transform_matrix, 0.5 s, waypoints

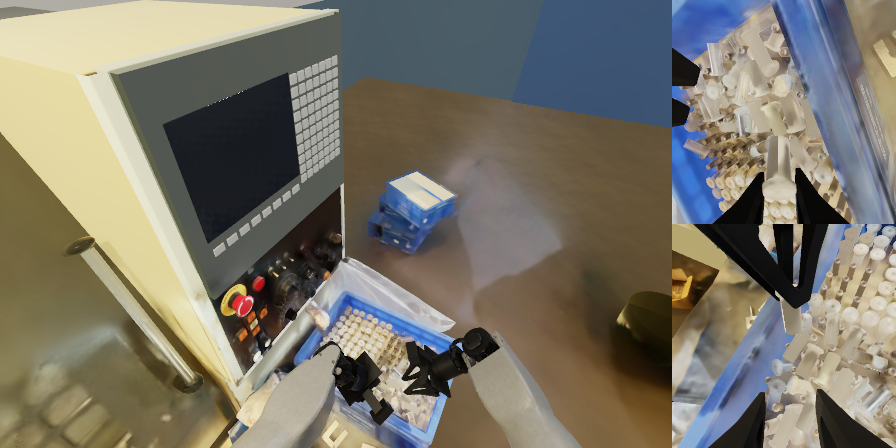R 516 -96 219, -6 72 -70, 99 -5 -13, 31. L 519 -10 212, 18 -44 -88, -50 73 -47, 19. Base. Camera 155 61 1049, 76 1 -65, -1 -100 -3
right matrix: 0.128 0.990 -0.058 0.516 0.697 -0.048 0.716 -0.096 0.706 -0.132 -0.696 0.219; gripper: 0.031
left matrix: -0.846 -0.502 0.179 0.519 -0.525 0.728 -0.442 -0.010 0.092 -0.468 -0.879 0.212; gripper: 0.019
base: 0.000 0.000 0.000

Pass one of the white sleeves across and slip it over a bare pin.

right matrix: 0.335 0.941 -0.039 0.495 0.804 -0.265 0.532 -0.077 0.490 -0.210 -0.846 0.220; gripper: 0.032
left matrix: -0.724 -0.671 0.162 0.542 -0.690 0.701 -0.180 0.025 0.007 -0.242 -0.970 0.209; gripper: 0.013
